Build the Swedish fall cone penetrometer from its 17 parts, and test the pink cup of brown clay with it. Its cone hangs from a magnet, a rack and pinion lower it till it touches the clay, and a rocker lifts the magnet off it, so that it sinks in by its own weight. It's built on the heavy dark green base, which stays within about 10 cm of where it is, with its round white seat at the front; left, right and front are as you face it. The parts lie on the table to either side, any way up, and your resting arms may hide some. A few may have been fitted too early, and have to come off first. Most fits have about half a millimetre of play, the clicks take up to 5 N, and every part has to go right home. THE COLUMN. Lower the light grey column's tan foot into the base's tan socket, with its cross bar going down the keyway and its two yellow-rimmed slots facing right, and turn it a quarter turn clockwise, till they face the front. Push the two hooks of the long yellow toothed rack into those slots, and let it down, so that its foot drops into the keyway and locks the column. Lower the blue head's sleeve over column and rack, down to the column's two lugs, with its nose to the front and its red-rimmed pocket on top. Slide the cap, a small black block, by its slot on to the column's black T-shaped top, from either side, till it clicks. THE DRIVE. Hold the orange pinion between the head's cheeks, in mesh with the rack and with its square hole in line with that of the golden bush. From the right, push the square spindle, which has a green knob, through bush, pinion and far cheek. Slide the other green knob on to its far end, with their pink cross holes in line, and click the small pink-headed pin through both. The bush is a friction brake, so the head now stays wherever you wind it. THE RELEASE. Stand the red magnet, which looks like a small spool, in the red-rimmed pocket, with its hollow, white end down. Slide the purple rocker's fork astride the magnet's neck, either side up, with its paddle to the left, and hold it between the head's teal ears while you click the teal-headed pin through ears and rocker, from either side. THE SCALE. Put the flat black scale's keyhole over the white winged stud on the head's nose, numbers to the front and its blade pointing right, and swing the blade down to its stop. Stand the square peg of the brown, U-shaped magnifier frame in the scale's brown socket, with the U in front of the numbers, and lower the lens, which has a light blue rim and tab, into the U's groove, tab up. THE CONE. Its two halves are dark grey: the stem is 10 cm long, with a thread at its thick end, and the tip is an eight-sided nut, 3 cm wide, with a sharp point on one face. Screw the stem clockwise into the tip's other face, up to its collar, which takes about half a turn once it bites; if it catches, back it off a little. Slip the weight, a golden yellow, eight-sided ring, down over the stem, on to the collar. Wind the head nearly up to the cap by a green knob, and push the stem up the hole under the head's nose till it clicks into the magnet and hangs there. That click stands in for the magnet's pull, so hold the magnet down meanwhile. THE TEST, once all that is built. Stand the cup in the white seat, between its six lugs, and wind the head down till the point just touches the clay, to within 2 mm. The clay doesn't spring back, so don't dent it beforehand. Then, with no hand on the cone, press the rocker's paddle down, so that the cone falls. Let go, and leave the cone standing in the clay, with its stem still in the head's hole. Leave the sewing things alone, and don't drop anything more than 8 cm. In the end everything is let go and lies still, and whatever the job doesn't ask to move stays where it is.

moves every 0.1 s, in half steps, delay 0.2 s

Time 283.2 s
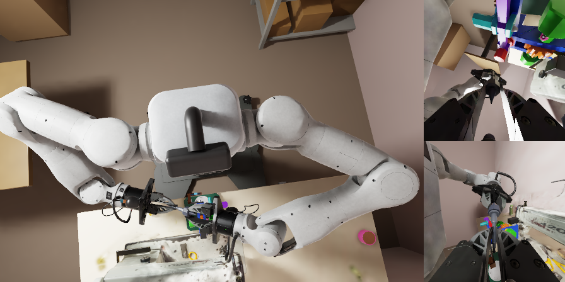C581 R475704224598502480480507402008e376655291 L480699222409538519494532405028e605649247

L500502500435540517490e492514488
L500502498435538517490e492518488
L500502498437538517490
L500502498436538515490
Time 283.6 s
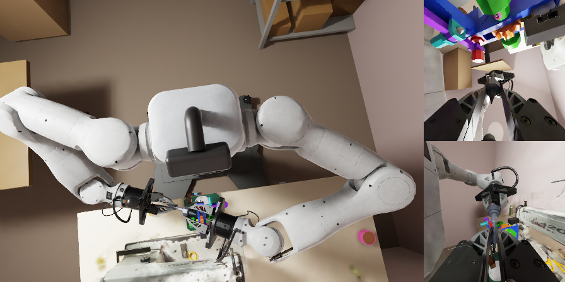C581 R475704224598502480480507402008e376655291 L480699222411538525469489406028e604649245

L500502498440536514490
L500502498444534515490
L500502498459526510490
L500500498474516507490
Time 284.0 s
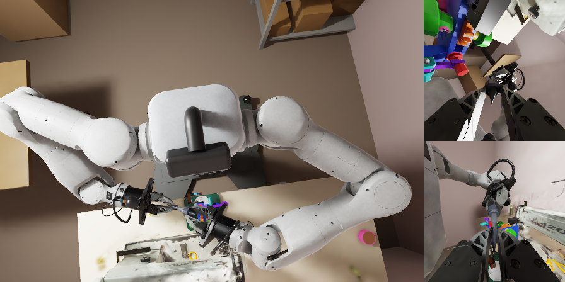C581 R475704224598502480480507402008e376655291 L480699223415541532448441438028e602651242

L500500498487508503490e500512500
Le502512502
hold
hold
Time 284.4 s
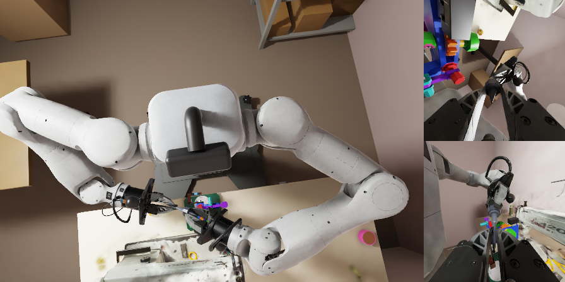C581 R475704224598502480480507402008e376655291 L480699222416543534445430454028e601652241

hold
hold
R500500500 L500500500500500500519
R500500500 L500500500500500500519
R500498498 L500500500500500500516
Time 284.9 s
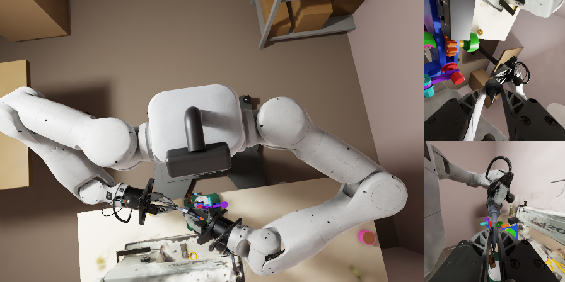C581 R475704224598502480480507402007e376655291 L480699222416543534445430455028e601653241

hold
L504498499
L509496498
L518490492
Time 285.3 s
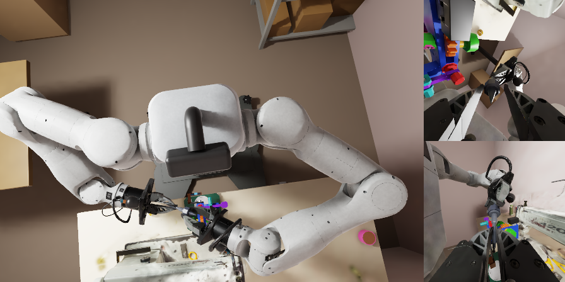C581 R475704224598502480480507402007e376655291 L480699222416543534445430454045e601653241

L527484487
L534480483
L539478482
L532482482
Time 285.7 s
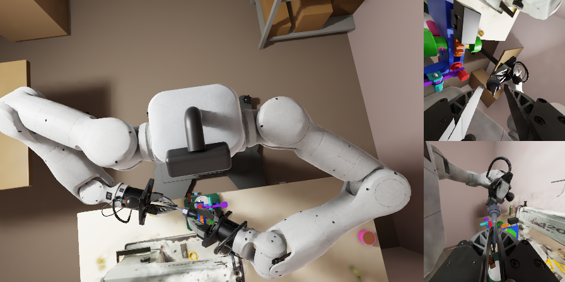C581 R475704224598502480480507402007e376655291 L485697221416543535445430454045e602652243

L523486486
R499500494506506493494 L512490490508492500507
R499502485511512488494 L504492491515482497507
R499508473521522476494 L499494487531468496500
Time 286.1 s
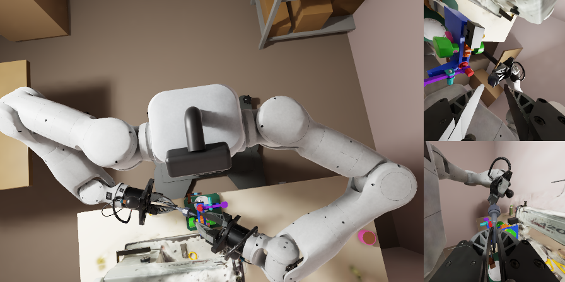C581 R475703224598501479479507403007e376655290 L490694218416542534446430453046e605650246

R500510461530532463494 L497490487546456497500
R500510459534532456494 L497492485553450499500e520514543
R500506459533532452494 L497490485557448502500e519516545
R501488455531530449494e531584537 L497490483560450506500
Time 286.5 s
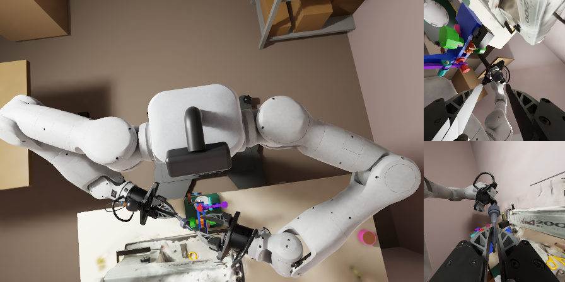C581 R475703216591486460465529411007e376659286 L490693214410538520461448424052e607650252

R502472453528528445494e549594576 L497490483561452511500
R498456453522526443494 L497492483562452515500
R501456457520522445494 L497492485562454517500
R502464470513516458494e549560539 L497492485563458521500
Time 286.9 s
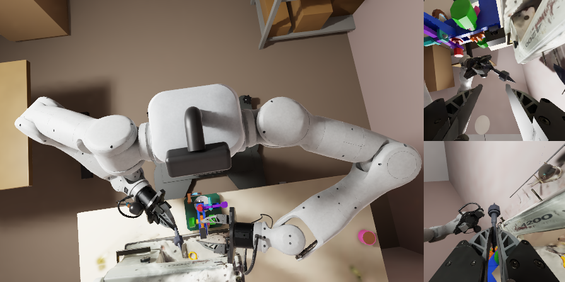C581 R475701208573469439464557427007e380672289 L490691209405530502492480402052e610652259

R504474480506510471494e540544531 L495492487562460525500
R500488490503506486494 L495496485564462528500
R502496498 L497494487565464532500e503524523
L491496484557468532500e499528512
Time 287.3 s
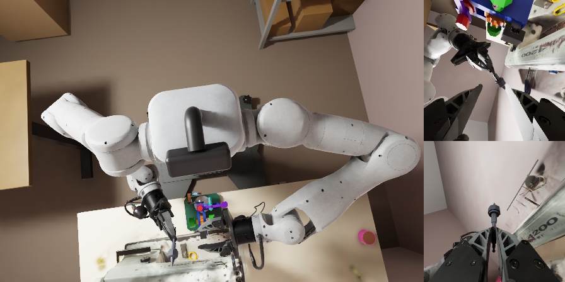C581 R474694201553456427476574437007e389684297 L489688204404517479526532409052e612654265

L483498484549472531500
L466500487532484521500
L455498489518494512500
L459498489507500506500
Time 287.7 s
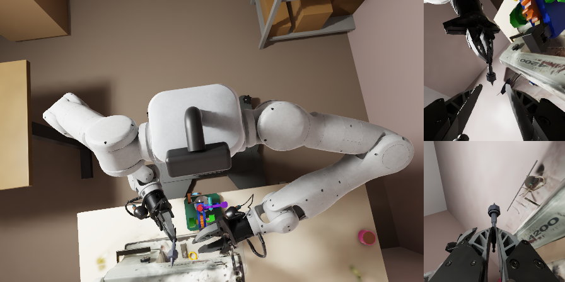C581 R474693200552456427477575438007e390685297 L488687199408508462533569435052e611658266

L469500491
L483498494
L492498500
hold
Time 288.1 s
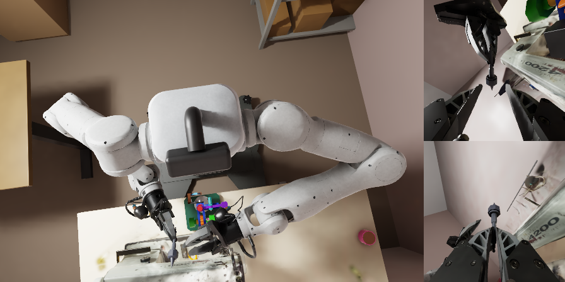C581 R475693201552456427477575438007e390685297 L481687197408507461532573439052e609661260

hold
L494500499
L489500496500498500500
L480498490500496500500
L470496490
